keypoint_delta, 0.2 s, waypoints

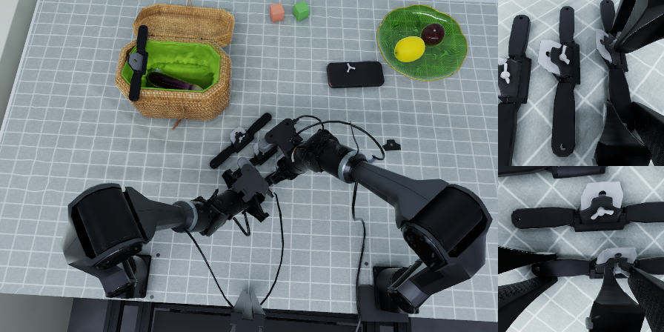R 102 842 268, -12 97 19, 78 -2 63, 22. L 32 864 217, 53 72 45, 64 0 -77, 24. Camera 878, 0 95 30, 100 0 0

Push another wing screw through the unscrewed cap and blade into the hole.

R498502502503500504494500497 L500500500485500518515500482
